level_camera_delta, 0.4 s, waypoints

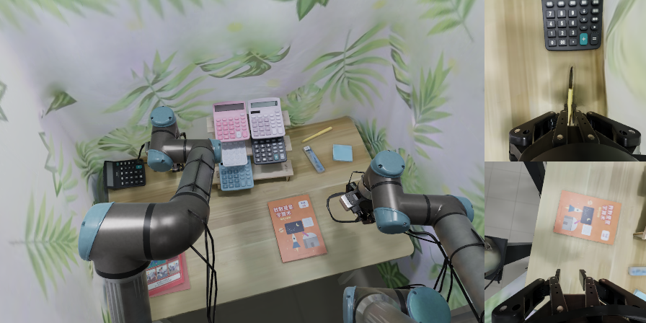R 355 1073 451, -1 100 0, -41 0 91, 42. L -249 1185 687, 0 100 1, -18 -1 98, 10. Camera 1201, 0 86 51, 100 0 0

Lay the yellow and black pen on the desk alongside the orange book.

R500500500500500500499 L547378414499458500490
